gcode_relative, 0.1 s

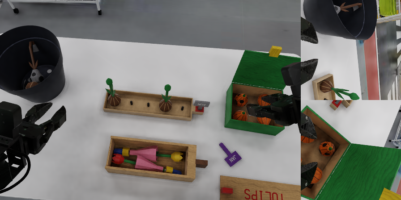R 530 -319 84, 51 29 -81, 50 -86 0, 49. L 439 280 122, 84 -14 -53, -17 -99 0, 33. Camera 151 -25 831, 43 4 -90, 10 -100 0

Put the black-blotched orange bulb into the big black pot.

T1 G91 G1 X-0.2 Y0.3 Z-0.3 A0.0 B0.0 C0.0 S52.3
T2 G91 G1 X0.0 Y0.0 Z0.0 A0.0 B0.0 C0.0 S33.8
